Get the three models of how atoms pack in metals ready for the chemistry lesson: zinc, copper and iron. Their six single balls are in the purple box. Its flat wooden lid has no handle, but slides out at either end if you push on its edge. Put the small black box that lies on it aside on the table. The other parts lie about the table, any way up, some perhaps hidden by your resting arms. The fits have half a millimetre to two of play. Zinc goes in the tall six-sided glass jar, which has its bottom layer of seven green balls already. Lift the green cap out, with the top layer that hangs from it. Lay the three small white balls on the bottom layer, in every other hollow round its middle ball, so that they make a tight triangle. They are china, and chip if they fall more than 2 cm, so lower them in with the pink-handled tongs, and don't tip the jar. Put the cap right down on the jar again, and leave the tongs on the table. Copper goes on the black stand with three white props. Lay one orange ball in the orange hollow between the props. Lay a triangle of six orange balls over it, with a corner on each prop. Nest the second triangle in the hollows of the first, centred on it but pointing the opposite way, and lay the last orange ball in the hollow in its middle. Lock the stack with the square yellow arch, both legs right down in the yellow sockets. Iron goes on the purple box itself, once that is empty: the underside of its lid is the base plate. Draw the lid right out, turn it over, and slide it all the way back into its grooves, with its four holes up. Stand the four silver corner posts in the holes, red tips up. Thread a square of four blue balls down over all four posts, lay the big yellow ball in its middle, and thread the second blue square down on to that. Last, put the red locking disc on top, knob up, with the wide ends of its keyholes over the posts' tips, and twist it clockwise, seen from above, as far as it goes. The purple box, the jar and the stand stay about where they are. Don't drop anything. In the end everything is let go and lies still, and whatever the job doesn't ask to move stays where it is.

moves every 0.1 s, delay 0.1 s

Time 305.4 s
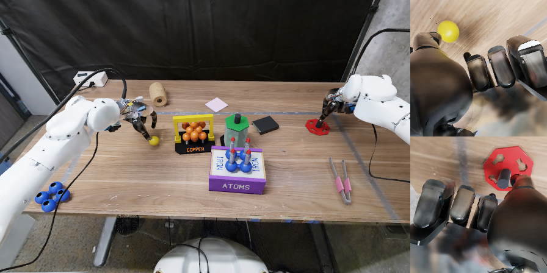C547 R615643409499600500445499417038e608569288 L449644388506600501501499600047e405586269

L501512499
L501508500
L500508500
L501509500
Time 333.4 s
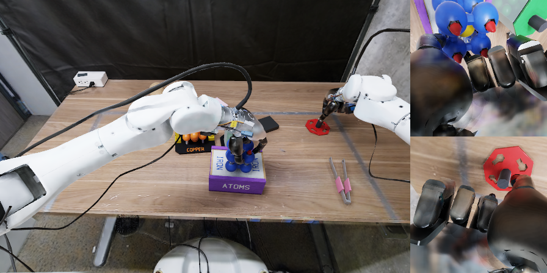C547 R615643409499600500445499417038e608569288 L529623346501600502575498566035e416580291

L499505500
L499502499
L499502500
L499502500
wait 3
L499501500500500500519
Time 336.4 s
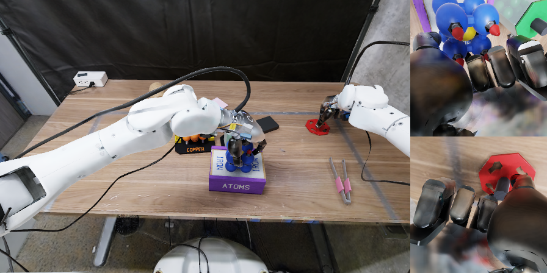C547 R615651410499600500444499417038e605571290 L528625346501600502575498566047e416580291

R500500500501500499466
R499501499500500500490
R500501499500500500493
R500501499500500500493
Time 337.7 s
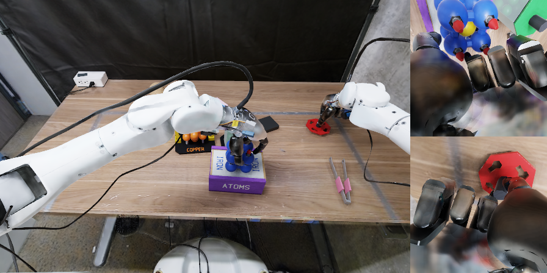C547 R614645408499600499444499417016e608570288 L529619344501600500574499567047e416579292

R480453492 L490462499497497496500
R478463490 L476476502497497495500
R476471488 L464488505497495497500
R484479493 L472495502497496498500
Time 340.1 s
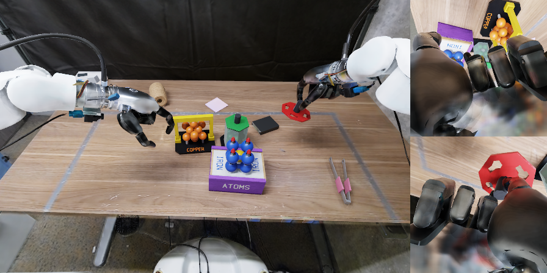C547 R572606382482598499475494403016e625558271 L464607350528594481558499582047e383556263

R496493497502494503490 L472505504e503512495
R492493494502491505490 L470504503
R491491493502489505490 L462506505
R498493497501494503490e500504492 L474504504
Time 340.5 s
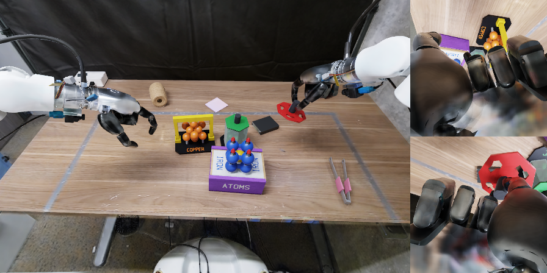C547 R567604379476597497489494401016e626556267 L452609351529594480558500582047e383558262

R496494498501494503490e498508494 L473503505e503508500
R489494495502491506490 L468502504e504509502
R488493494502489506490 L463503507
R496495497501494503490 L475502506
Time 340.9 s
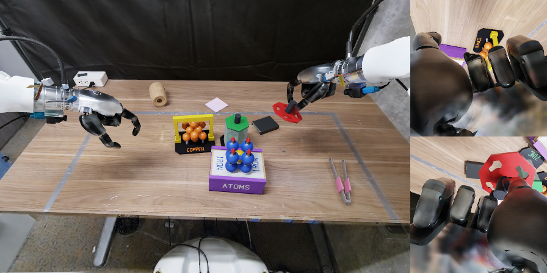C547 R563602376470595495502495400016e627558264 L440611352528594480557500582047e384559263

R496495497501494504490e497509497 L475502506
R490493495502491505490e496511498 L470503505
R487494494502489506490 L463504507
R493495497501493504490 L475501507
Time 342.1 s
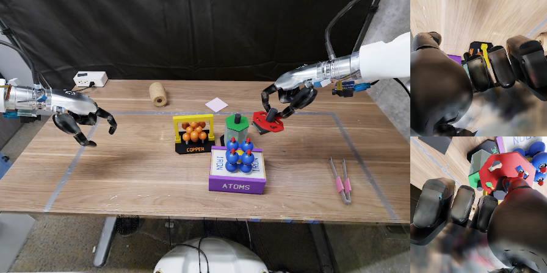C547 R544599363474596487555504417016e622562271 L425612354528594481557500582047e385559268

R476496489508482494490
R475497488507482494490
R474498488507481494490
R475499488507481494490
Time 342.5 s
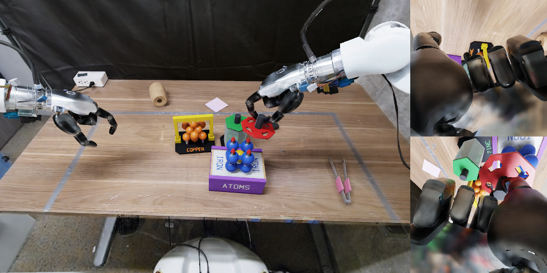C547 R535599357486599491575504434016e619563278 L426612354529594481557500582047e385559268

R477501490507483495490
R480502492506486495490
R485502494505489496490
R490504497503492498490
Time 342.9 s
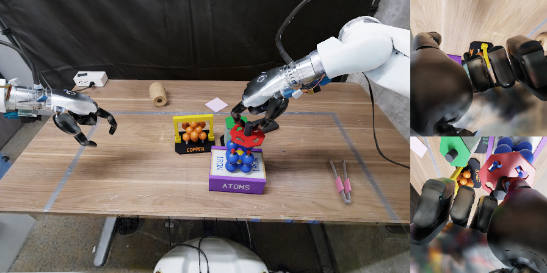C547 R527601353495600496587503451016e614564284 L426612354529594481557500582047e385559268

R494506499502495499490
R496507500502497499490
R496505500502497499490
R496505500501497499490
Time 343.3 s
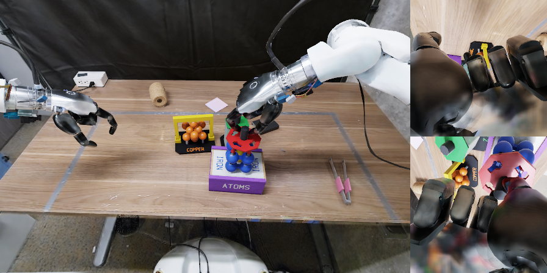C547 R526604352497600498590502456016e612565286 L426612354529594480557500582047e385559268

R496505500501497500490
R497505500502497500490
R498503501
R498500501
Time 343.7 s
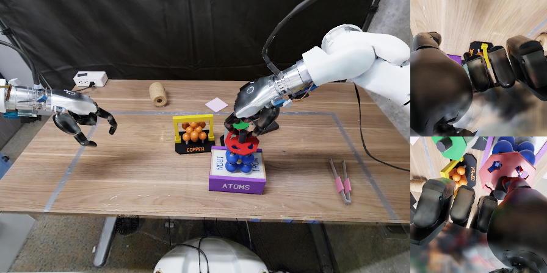C547 R525607351498600500592502460016e612566287 L426612354529594480557500582047e385559268

R499499501
R499498501
R499498501
R499498502
R499498501
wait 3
R501500501501501500490
R502501500502502500490
R502504499
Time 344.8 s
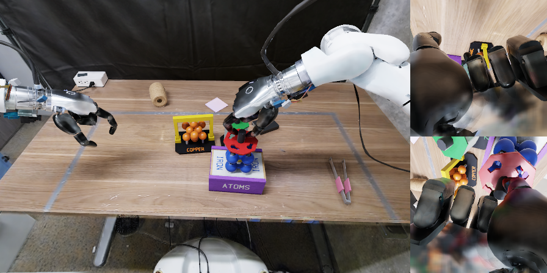C547 R525607352498600502591503459016e612567286 L426612354529594480557500582047e385559268

R502508498
R502509499
R501509499
R501506500
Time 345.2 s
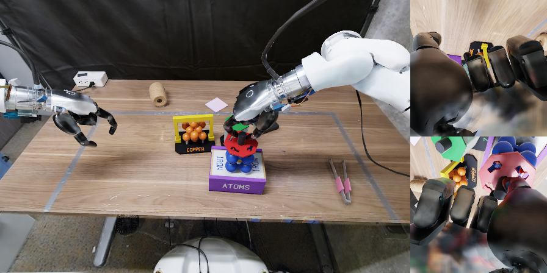C547 R525609352498600502591503458016e612567285 L426612354529594480557500582047e385559268

R501506499
R500507500
R500507500
R500507500
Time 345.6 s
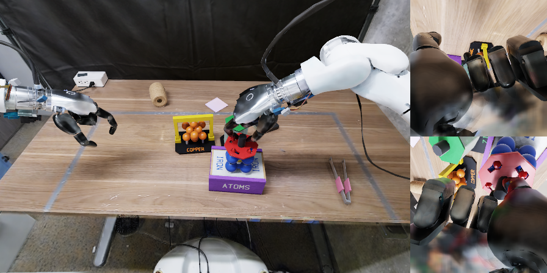C547 R525611352498600502591503458016e612568285 L426612354529594480557500582047e385559268

R500508500
R500507500
R500504499
R500502499
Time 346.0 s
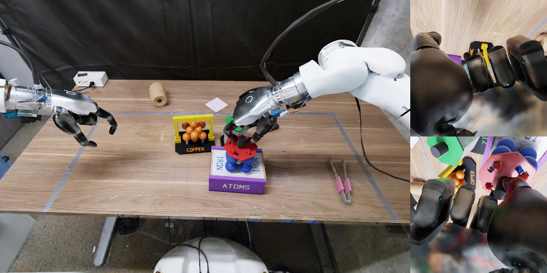C547 R525613352498600502591503458016e611569284 L426612354529594480557500582047e385559268

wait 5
R500500500500505500490
R500499500500510500490
R501499498500513500490
R501499498500514500490
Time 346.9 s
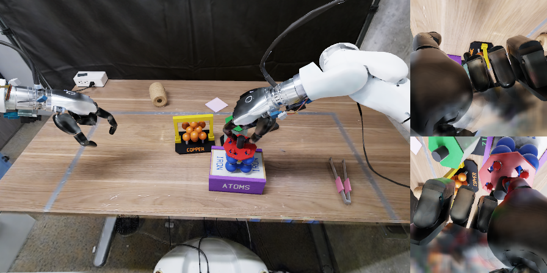C547 R525613352498600502585503448016e613571280 L426612354529594480557500582047e385559268

R501499498500514500490
R500500498500514500490
R500500498500515500490
R500500497500515500490
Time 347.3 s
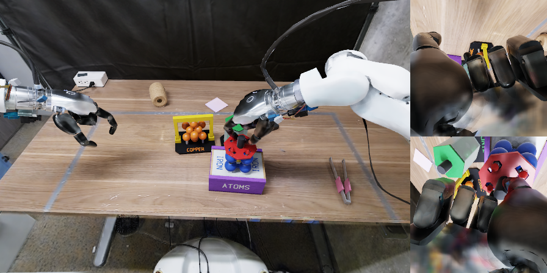C547 R525613352498600502573503431016e614573273 L426612354529594480557500582047e385559268

R500500498500513500490
R500500498499512500490
R500500498499511500490
R500500498500510500490
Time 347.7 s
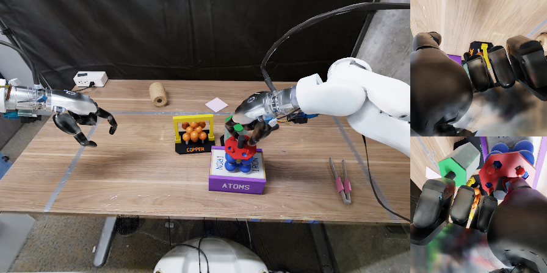C547 R525613352499600502559502419016e614576269 L426612354529594480557500582047e385559268

R500500498500509500490
R499500498500508500490
R499500499500506500490e502499499
R500500499500505500490e503496500
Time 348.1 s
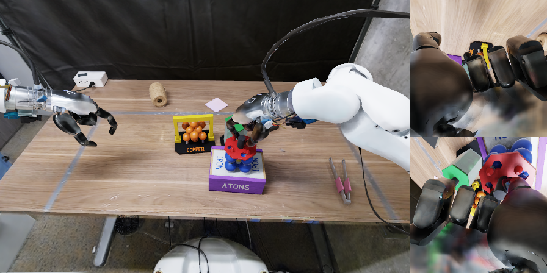C547 R525613352499600503550503413016e613578267 L426612354529594480557500582047e385559268

R500500500500500500490
R500500500500500500490
hold
hold
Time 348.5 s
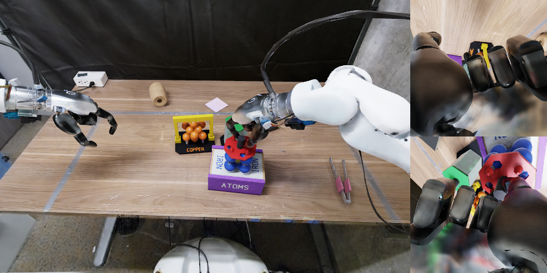C547 R525613352499600503548503413016e614578267 L426612354529594480557500582047e385559268

hold
hold
R500500500500500500522
R500500500500500500522
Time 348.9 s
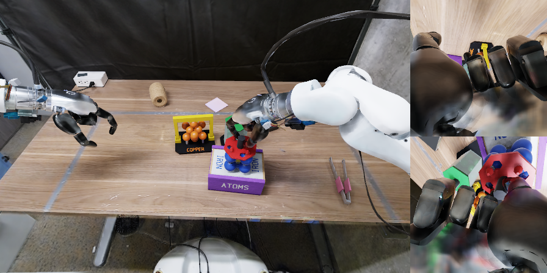C547 R525613352499600503548503413018e614578267 L426612354529594480557500582047e385559268

R500500500500500500515
hold
hold
hold
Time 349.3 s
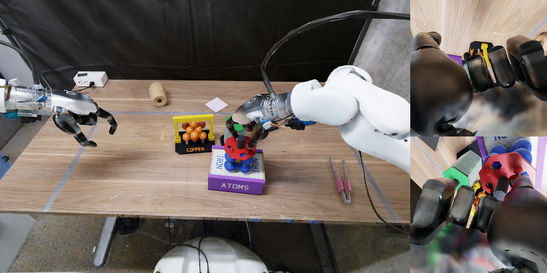C547 R525613352499600503548503413033e614577267 L426612354529594480557500582047e385559268

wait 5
R500489500
R500478500
R505469502501504502500
R509467502501508504500e511486501
R517485500499513507507e516487484
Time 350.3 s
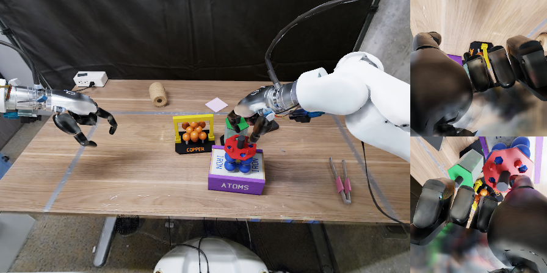C547 R526604351496600502544503410033e615576266 L426612354529594480557500582047e385559268

R525504498499516508507
R528518494497518509500
R527522491496518509500
R526523493496518509500
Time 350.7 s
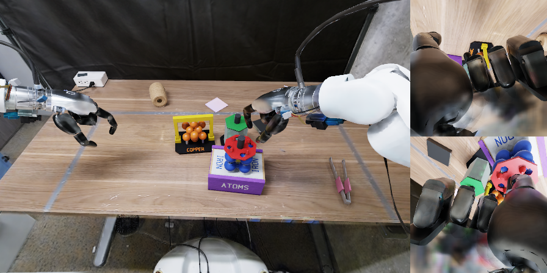C547 R536606351484599503521506402039e619575254 L426612354529594480557500582047e385559268

R525523493497518509500
R523524492497519510500
R522525492496519510500
R523528492496516509500
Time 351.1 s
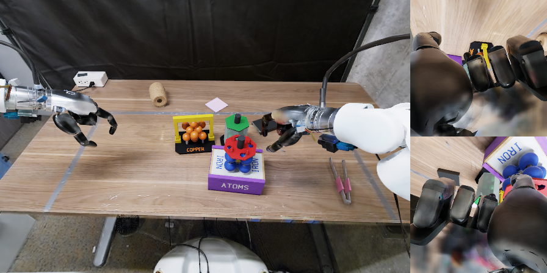C547 R546615349471595506492504400039e616579238 L426612354529594480557500582047e385559268

R524530493497513507500
R519523494497509504500
R513526495498504502500
R511531498
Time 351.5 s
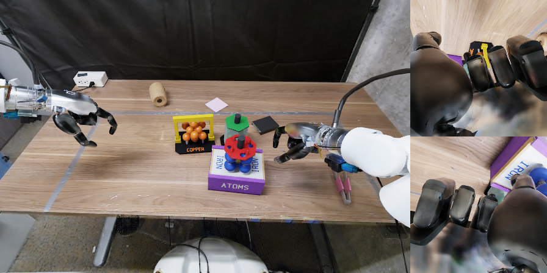C547 R551623348466594508482502402039e614581230 L426612354529594480557500582047e385559268

R513536496
R510529495
R500521497
R493517499
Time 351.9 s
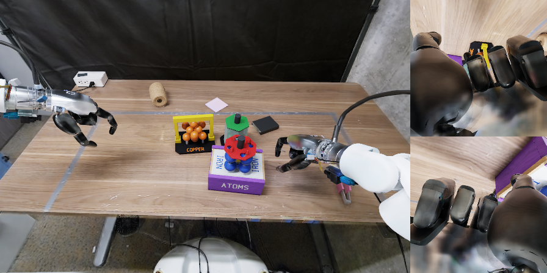C547 R555634347467594507481501402039e612582227 L426612354529594480557500582047e385559268

R490514500
R492511501
R493508502
R494507501
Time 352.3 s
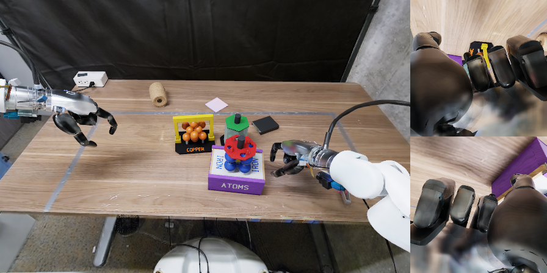C547 R551639347466594507482501402039e611583227 L426612354529594480557500582047e385559268

R495506501
R496507501e500501504
R496507501e500501504
R497505501
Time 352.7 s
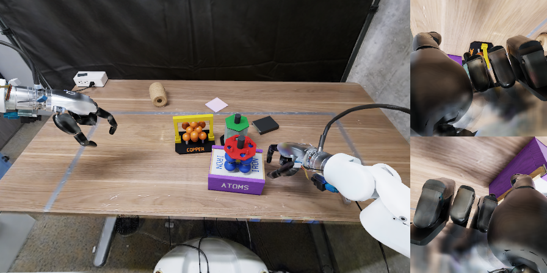C547 R549641348466594507481501402039e610584228 L426612354529594480557500582047e385559268

R498503501
R500500501
hold
hold
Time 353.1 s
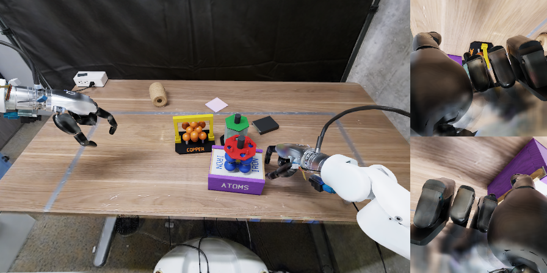C547 R549642348466594507482500402039e610585229 L426612354529594480557500582047e385559268

R499500501
R498500501
R496500501
R495500501
R497499501
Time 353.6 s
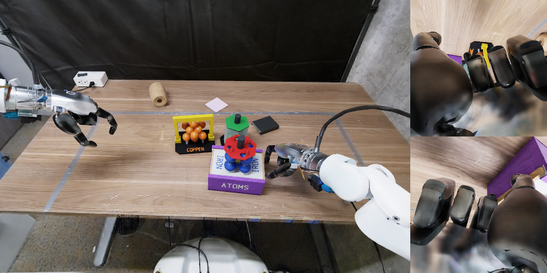C547 R548642348467594507481501402039e610585229 L426612354529594480557500582047e385559268

R498499501
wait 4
R498500500
R498500500
hold
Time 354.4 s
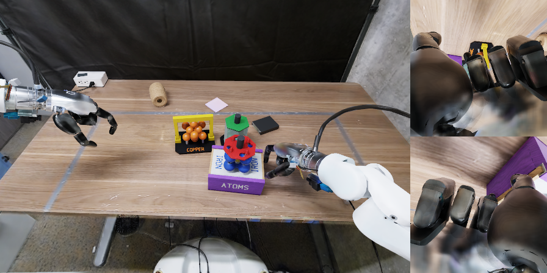C547 R548642348466594507481501402039e610584229 L426612354529594480557500582047e385559268

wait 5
R512492498
R526483497
R540474502
R545469507
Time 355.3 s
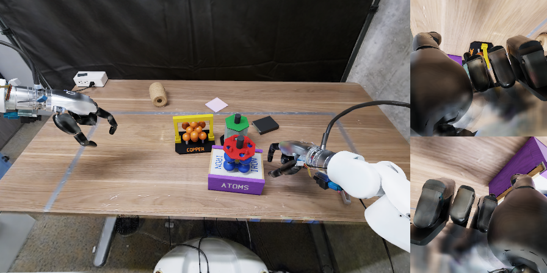C547 R554636347465593506482500402039e613581228 L426612354529594480557500582047e385559268

R544465511
R543463513
R543463514
R543464515
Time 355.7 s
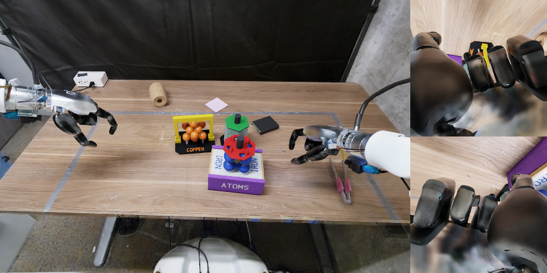C547 R570621351465593506482499402039e618576227 L426612354529594480557500582047e385559268

R529477511
R514490506
R504499501
R502500500
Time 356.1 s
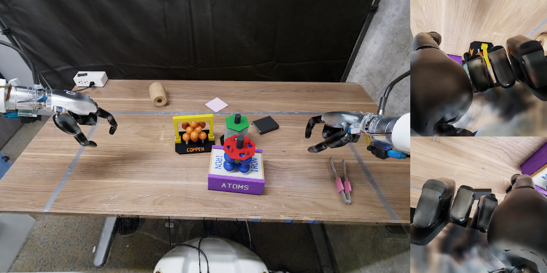C547 R575617353466594507482501402039e619574228 L426612354529594480557500582047e385559268

R503500501
R502500501
R502500500
hold
hold
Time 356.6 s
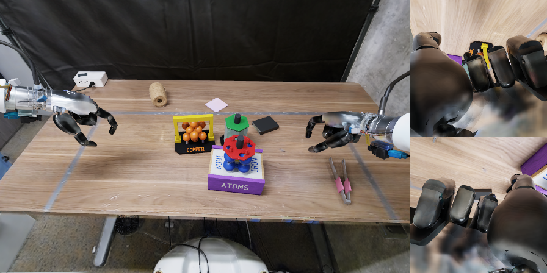C547 R576617353466594507481501402039e619574228 L426612354529594480557500582047e385559268

hold
hold
hold
hold
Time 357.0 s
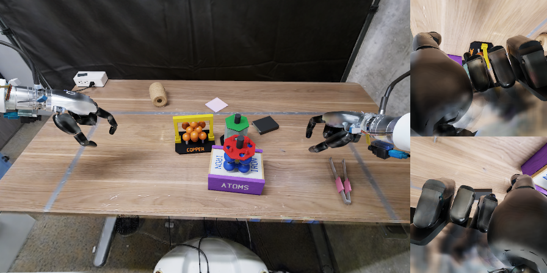C547 R576617353466594507481501402039e620574228 L426612354529594480557500582047e385559268

hold
hold
hold
hold
